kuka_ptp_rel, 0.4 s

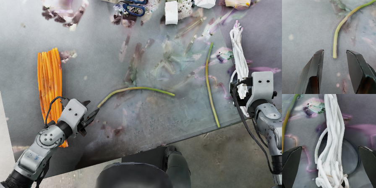R joints -19 -66 3 -2 70 46 -2, 317 -292 66, 68 5 -73, 6 -100 -1, 73. L joints 11 65 1 -33 -51 28 -12, 235 152 53, 61 -52 -60, -63 -78 3, 30. Camera 148 3 853, 16 1 -99, 4 -100 0

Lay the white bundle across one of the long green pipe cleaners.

R: PTP_REL {A1 -0.05, A2 0.02, A3 0.00, A4 0.00, A5 -0.16, A6 0.00, A7 0.00}
R: GRIP(71.8)
L: PTP_REL {A1 -1.93, A2 -0.66, A3 -2.51, A4 1.31, A5 1.36, A6 -0.39, A7 -0.46}
L: GRIP(30.1)
